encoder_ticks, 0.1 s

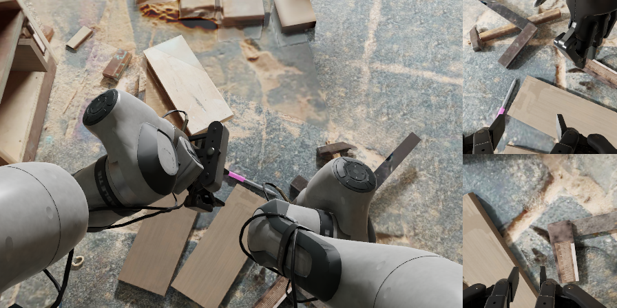R joints 15 3 13 -149 27 145 47, 349 -51 102, -18 21 -96, -70 -72 -2, 29. L joints -30 -3 15 -147 -51 145 112, 440 88 176, 6 -50 -87, -100 -8 -2, 66. Camera 125 -3 1078, 40 9 -91, 22 -98 0
2214,2087,2195,354,2356,3702,2588,29,1707,2011,2220,373,1466,3695,3326,66

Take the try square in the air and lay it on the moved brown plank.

2212,2104,2191,317,2338,3729,2509,66,1707,2005,2220,369,1469,3695,3319,67
